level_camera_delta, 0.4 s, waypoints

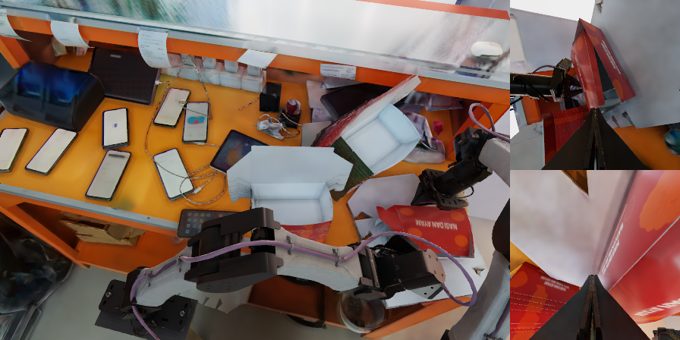R 420 749 398, -35 94 0, 8 3 -100, 0. L 340 700 267, 61 53 59, -39 85 -36, 0. Camera 812, 0 83 56, 100 0 0

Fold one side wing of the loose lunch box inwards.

R504505484496501499500 L500500500500500500500
